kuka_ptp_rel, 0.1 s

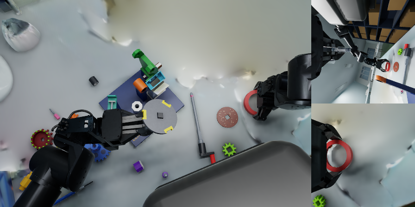R joints -63 -71 116 -109 133 -44 -8, 245 -379 11, 0 3 -100, -88 48 1, 96. L joints -13 45 -50 -102 -128 9 65, 269 9 288, -27 -95 18, 93 -31 -19, 11. Camera 164 42 907, 23 -9 -97, -36 -93 0

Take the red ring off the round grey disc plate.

R: PTP_REL {A1 0.29, A2 0.00, A3 -0.08, A4 0.14, A5 -0.42, A6 0.31, A7 0.85}
R: GRIP(70.5)
L: GRIP(0.0)
